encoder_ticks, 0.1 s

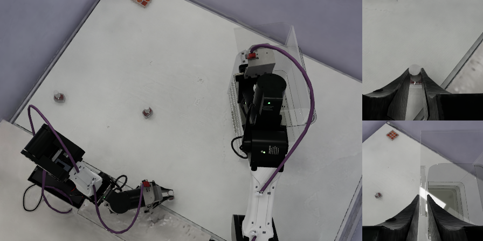R joints 27 101 143 -63 -10 -5, 371 -91 469, 75 56 -36, 61 -80 2, 10. L joints -95 93 16 60 -46 -10, 91 -29 62, 66 -72 -21, -74 -67 -4, 15. Camera -108 -178 1449, 29 16 -94, 48 -88 0
2354,3199,3678,1329,1930,1991,10,964,3104,2230,2730,1526,1932,15

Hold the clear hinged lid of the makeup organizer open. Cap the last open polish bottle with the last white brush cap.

2354,3199,3678,1329,1930,1991,4,969,3139,2200,2822,1536,1938,0
